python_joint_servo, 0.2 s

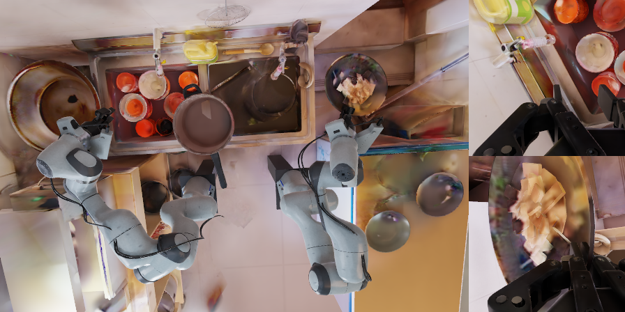R joints 4 -53 -17 -158 -40 140 -63, 407 -403 415, 56 -31 -77, -76 17 -62, 6. L joints 5 -19 34 -124 -23 117 -10, 448 531 410, 43 -29 -85, -70 48 -52, 43. Camera 453 31 1525, -18 1 -98, -7 -100 0
right.servo_j([0.069, -0.929, -0.296, -2.758, -0.701, 2.448, -1.094])
right.gripper.move(0.006)
left.servo_j([0.084, -0.332, 0.595, -2.169, -0.400, 2.046, -0.172])
left.gripper.move(0.043)

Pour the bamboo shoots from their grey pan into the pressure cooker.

right.servo_j([0.307, -1.035, -0.469, -2.766, -0.637, 2.508, -1.397])
right.gripper.move(0.000)
left.servo_j([0.084, -0.333, 0.595, -2.170, -0.400, 2.046, -0.172])
left.gripper.move(0.044)
